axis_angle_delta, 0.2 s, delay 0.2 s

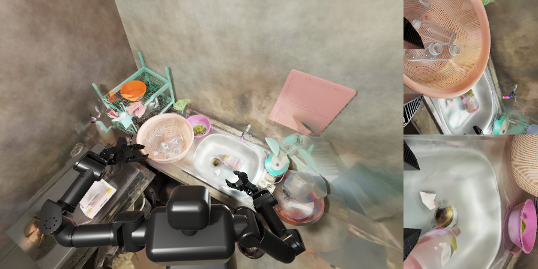R 391 -250 690, 65 54 -54, 65 -76 3, 74. L 456 275 971, 41 -71 -57, -87 -49 0, 59. Camera -119 -47 2046, 54 -1 -84, -3 -100 -1

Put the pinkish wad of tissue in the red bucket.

right position: 5.6 3.3 -7.5; rotation: -0.52 0.68 0.53 13.4; gripper: 7.5
left position: 0.0 0.0 0.0; gripper: 5.9
